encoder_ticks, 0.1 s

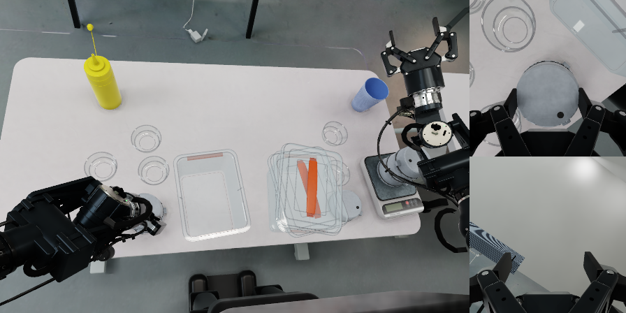R joints 44 -19 56 37 13 29 12, 644 -342 361, 96 13 24, -3 -82 57, 87. L joints -56 49 10 -99 -85 31 -13, 289 278 72, 20 -17 -96, -64 -77 0, 80. Camera 138 200 851, 34 -18 -92, -7 -98 17
2553,1830,2689,2475,2194,2373,2185,87,1412,2607,2159,925,1080,2399,1904,80

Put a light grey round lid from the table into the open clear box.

2553,1830,2689,2475,2194,2373,2185,87,1411,2609,2159,923,1079,2400,1903,73
